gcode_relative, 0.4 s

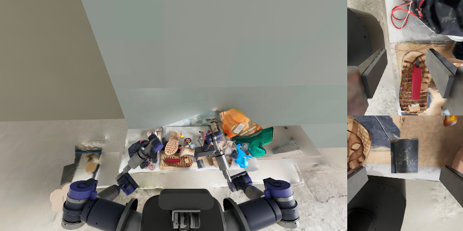R 453 -218 112, -1 0 -100, 16 -99 0, 86. L 430 167 170, 0 0 -100, 100 -1 0, 44. Camera -108 40 1339, 65 -1 -76, -1 -100 1

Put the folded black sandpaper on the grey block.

T1 G91 G1 X-0.8 Y2.0 Z-4.8 A0.0 B-0.2 C0.0 S84.4
T2 G91 G1 X0.0 Y0.0 Z0.0 A0.0 B0.0 C0.0 S41.9
